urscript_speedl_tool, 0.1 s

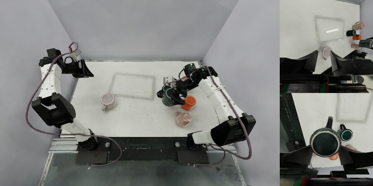R 204 646 360, -54 84 6, 11 0 99, 83. L -328 610 501, 53 65 54, 84 -48 -25, 46. Camera 858, 0 86 51, 100 0 0

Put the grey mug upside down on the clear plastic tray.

speedl(in_tool([0.086, 0.054, 0.080, -0.20, -0.01, 0.20]), a=5) # right
rq_move(61) # right
speedl(in_tool([0.001, 0.002, -0.004, 0.00, 0.00, 0.00]), a=5) # left
rq_move(114) # left
